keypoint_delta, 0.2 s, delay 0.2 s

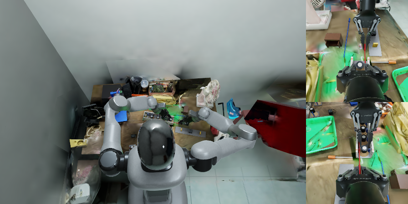R 191 1468 621, -57 82 11, 19 0 98, 8. L 121 1455 654, 58 81 -9, -16 1 -99, 25. Camera 1502, -2 87 49, 100 2 0

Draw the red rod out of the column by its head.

R560501488503502507500502490 L500500500504500525496500475
